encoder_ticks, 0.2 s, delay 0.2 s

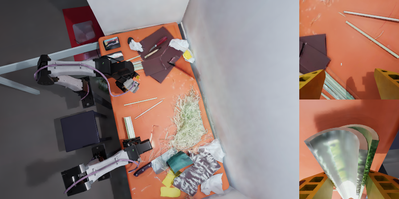R joints 7 86 48 -52 -17 100, 224 -156 50, -3 28 -96, -100 5 5, 41. L joints -9 78 62 -47 9 46, 317 155 160, 42 -21 -88, -79 -57 -23, 72. Camera 340 -128 1067, 5 18 -98, 96 -27 0
2124,3025,2591,1457,1858,3184,41,1946,2939,2758,1509,2145,2568,72

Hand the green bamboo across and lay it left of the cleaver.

2068,3001,2453,1580,1846,3099,0,1952,2925,2746,1476,2077,2515,73
